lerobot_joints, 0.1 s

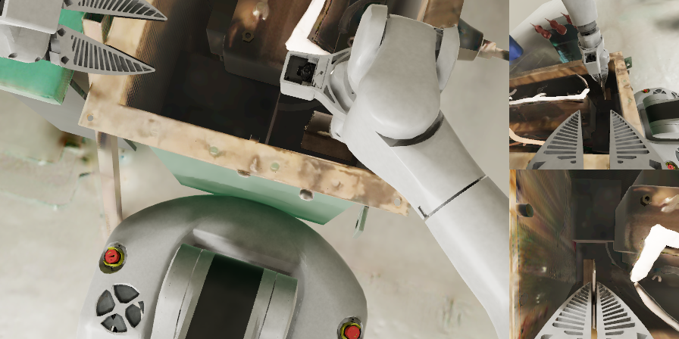R joints 33 -24 -106 -78 26 -48 74, 582 -77 231, 3 4 -100, 100 5 3, 5. L joints -54 73 113 -101 -51 17 -66, 550 161 438, 23 -66 -72, -96 -5 -26, 47. Camera 349 -29 1119, 15 5 -99, 31 -95 0
{"right_j1.pos": 32.6, "right_j2.pos": -23.8, "right_j3.pos": -105.7, "right_j4.pos": -78.0, "right_j5.pos": 25.9, "right_j6.pos": -48.1, "right_j7.pos": 73.7, "right_grip.pos": 4, "left_j1.pos": -54.1, "left_j2.pos": 73.2, "left_j3.pos": 112.6, "left_j4.pos": -100.6, "left_j5.pos": -50.9, "left_j6.pos": 17.1, "left_j7.pos": -66.0, "left_grip.pos": 39}

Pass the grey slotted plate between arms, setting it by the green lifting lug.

{"right_j1.pos": 30.7, "right_j2.pos": -20.3, "right_j3.pos": -109.4, "right_j4.pos": -73.1, "right_j5.pos": 28.0, "right_j6.pos": -45.8, "right_j7.pos": 71.6, "right_grip.pos": 0, "left_j1.pos": -54.4, "left_j2.pos": 73.2, "left_j3.pos": 113.4, "left_j4.pos": -100.6, "left_j5.pos": -51.1, "left_j6.pos": 16.8, "left_j7.pos": -65.9, "left_grip.pos": 40}
